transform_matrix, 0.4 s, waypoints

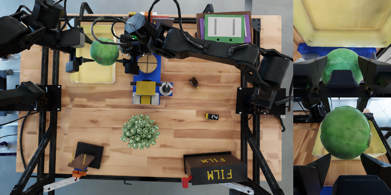R 174 111 139, 2 78 -62, 100 -2 0, 57. L 175 218 143, -1 -58 -82, 100 0 -2, 59. Camera -14 -5 737, 3 2 -100, 2 -100 -2
right matrix: 0.013 1.000 0.015 0.174 0.620 -0.020 0.784 0.111 0.785 0.000 -0.620 0.139; gripper: 0.057
left matrix: -0.013 1.000 -0.012 0.175 0.815 0.004 -0.579 0.218 -0.579 -0.017 -0.815 0.143; gripper: 0.059

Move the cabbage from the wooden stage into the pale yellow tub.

right matrix: 0.008 1.000 0.017 0.177 0.584 -0.019 0.811 0.152 0.811 0.004 -0.584 0.146; gripper: 0.056
left matrix: -0.004 1.000 -0.015 0.178 0.816 -0.006 -0.578 0.253 -0.578 -0.014 -0.816 0.146; gripper: 0.058
